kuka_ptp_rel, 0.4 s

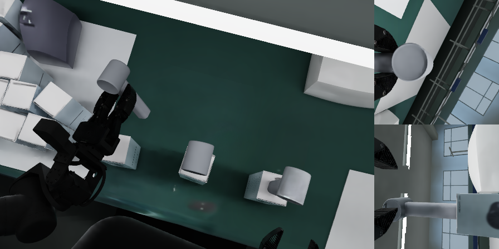R joints 49 -28 26 -89 -147 65 72, 134 -222 279, 97 -10 21, 10 99 0, 63. L joints 12 59 -59 -114 50 -49 38, 346 218 244, 97 -10 -23, 2 -88 47, 31. Camera 159 12 964, 20 6 -98, 27 -96 0

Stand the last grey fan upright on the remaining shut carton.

R: GRIP(63.6)
L: PTP_REL {A1 2.49, A2 -1.07, A3 0.62, A4 1.39, A5 -7.20, A6 -3.49, A7 3.46}
L: GRIP(0.0)
